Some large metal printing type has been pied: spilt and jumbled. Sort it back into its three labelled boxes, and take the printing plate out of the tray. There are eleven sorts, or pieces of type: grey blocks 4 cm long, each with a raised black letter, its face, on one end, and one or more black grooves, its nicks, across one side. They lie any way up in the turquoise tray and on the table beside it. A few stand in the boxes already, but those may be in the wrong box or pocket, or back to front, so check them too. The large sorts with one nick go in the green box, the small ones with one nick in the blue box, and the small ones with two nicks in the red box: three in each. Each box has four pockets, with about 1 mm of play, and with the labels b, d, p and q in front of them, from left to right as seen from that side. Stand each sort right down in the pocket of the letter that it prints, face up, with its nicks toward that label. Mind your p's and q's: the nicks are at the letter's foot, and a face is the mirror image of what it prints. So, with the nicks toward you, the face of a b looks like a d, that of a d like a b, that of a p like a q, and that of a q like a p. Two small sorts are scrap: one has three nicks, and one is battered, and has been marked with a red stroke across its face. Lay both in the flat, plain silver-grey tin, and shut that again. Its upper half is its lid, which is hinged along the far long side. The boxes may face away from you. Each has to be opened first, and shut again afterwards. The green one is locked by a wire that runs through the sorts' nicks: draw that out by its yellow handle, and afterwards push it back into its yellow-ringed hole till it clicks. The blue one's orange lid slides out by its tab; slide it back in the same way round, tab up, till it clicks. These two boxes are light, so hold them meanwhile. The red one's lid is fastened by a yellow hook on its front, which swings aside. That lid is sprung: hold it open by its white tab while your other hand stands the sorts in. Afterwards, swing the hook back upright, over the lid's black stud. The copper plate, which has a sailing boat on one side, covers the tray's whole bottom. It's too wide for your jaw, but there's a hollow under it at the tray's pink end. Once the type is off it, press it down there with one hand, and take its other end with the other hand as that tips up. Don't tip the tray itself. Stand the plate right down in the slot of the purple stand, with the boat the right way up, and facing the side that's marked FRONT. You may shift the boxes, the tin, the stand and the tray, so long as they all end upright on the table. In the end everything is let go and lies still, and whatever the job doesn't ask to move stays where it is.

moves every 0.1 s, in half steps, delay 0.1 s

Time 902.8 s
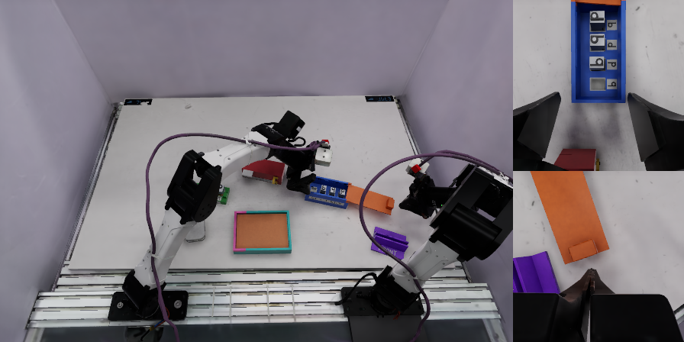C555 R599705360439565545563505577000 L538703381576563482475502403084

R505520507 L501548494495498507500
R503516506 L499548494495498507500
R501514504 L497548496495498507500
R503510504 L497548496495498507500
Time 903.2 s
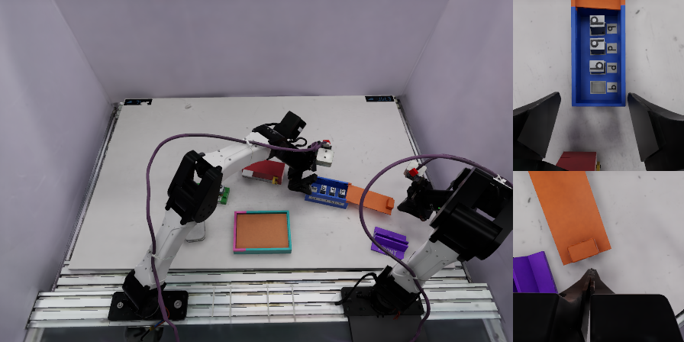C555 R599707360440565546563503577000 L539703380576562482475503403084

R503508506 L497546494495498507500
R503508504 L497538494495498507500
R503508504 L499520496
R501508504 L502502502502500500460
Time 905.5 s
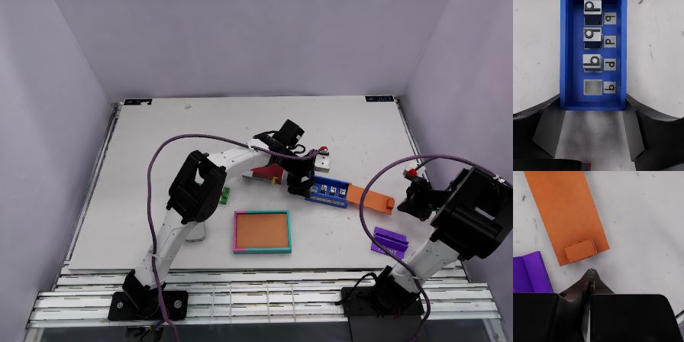C555 R599708361441566546564503577000 L539710379577562482476501403066

L488534500502500508490
L488534500502500508490
L488534500502500508490
L488534500502500508490
L488534500502500508490
R499498506 L488534500502500508490
R502498512498502500500 L488534500502500508490
R503498516 L488534500502500508490
R501494516 L488534500502500508490
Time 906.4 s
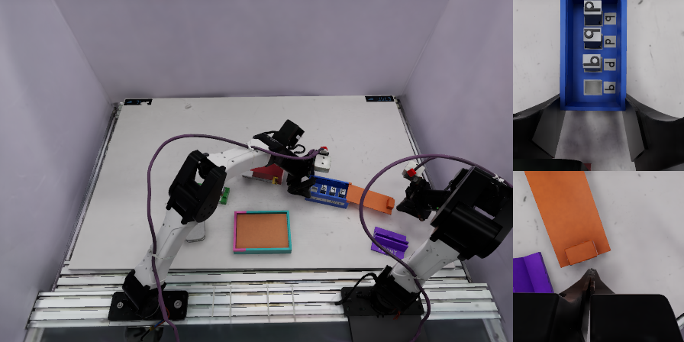C555 R598709361440566546563504577000 L539710379577562482476501403066

R501488516 L488532500502500508490
R500484518506502497500 L488534500502500508490
R500480518505502495500 L488534500502500508490
R500476518507502495500 L488534500502500508490
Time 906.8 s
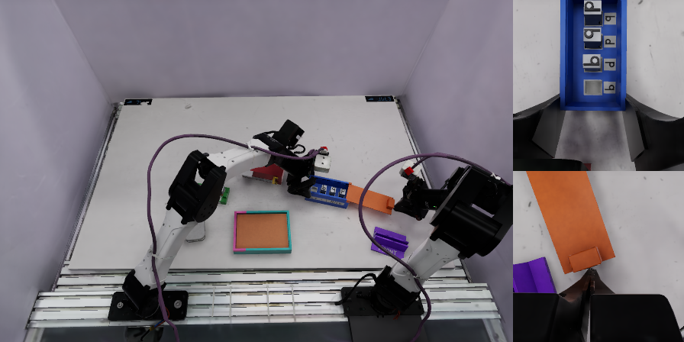C555 R597709361439566544563507577000 L539710379577562482476501403066

R501474518509502494500 L488534500502500508490
R498472519509502494500 L488534500502500508490
R492472520509502492500 L488534500502500508490
R488474521509502494500 L488532500502500508490
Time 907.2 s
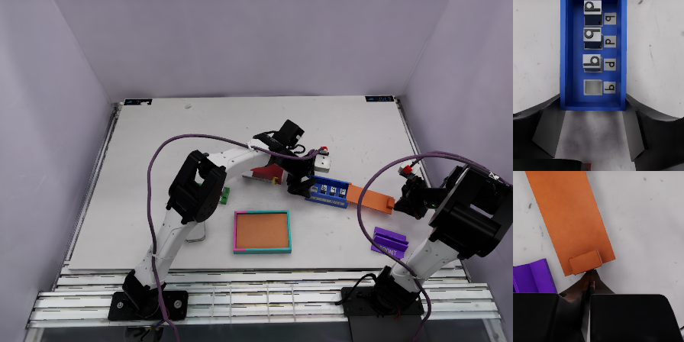C555 R596709362440567543563507577000 L539710379577562482476501403066

R481476520509502494500 L488534500502500508490
R477480519507502497500 L488534500502500508490
R481482516507502497500 L488534500502500508490
R483482518507502497500 L488532500502500508490
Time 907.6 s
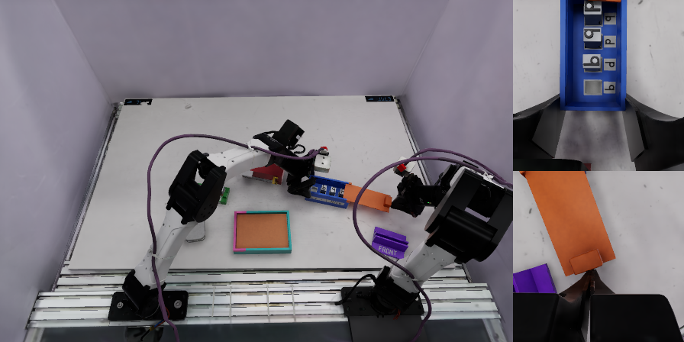C555 R594708363442569543563505577000 L539710379577562482476501403066

R485482517507502497500 L488534500502500508490
R485484517507502497500 L488534500502500508490
R481484516507502497500 L488534500502500508490
R477484517508502498500 L488534500502500508490
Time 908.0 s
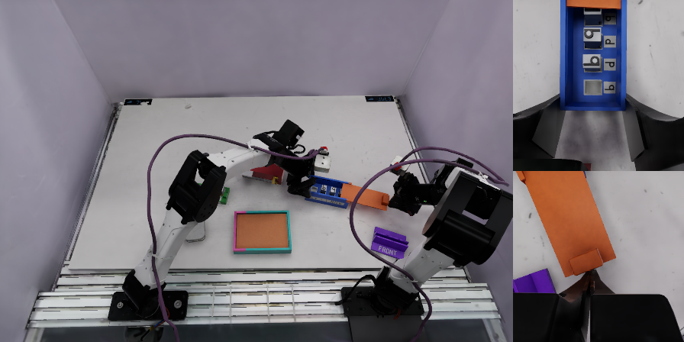C555 R592708364444571543564504577000 L539710379577562482476501403066

R476484515508502498500 L488534500502500508490
R472482516506502501500 L488534500502500508490
R472482516507502503500 L488534500502500508490
R472482514507500503500 L488534500502500508490
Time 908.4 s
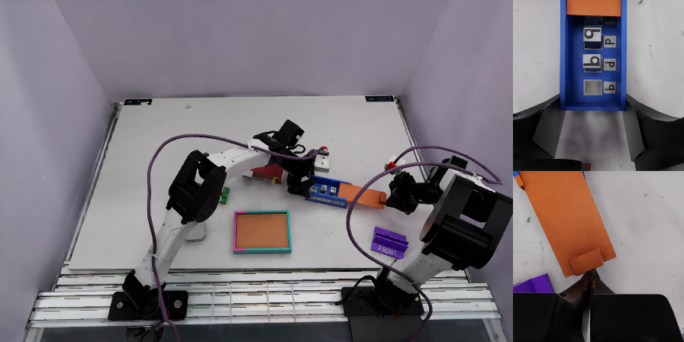C555 R590708365446572544564501577000 L539710379577562482476501403066

R470482512507500505500 L488534500502500508490
R470482512507500505500 L488534500502500508490
R470482514507500505500 L488534500502500508490
R468482514507500505500 L488534500502500508490
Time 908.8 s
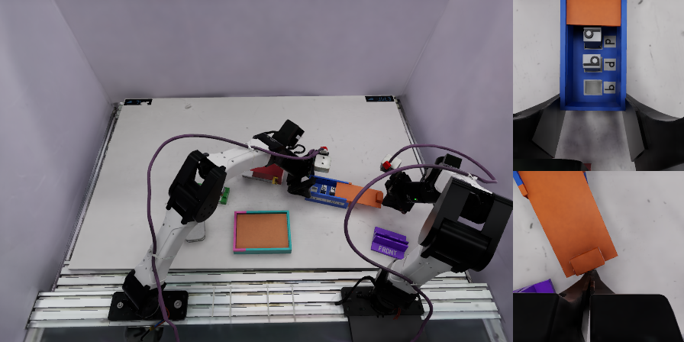C555 R588708365447573543564502577000 L539710379577562482476501403066

R470482514507500505500 L488534500502500508490
R474480515509502504500 L488534500502500508490
R479478516511502502500 L488534500502500508490
R481478520511502502500 L488534500502500508490
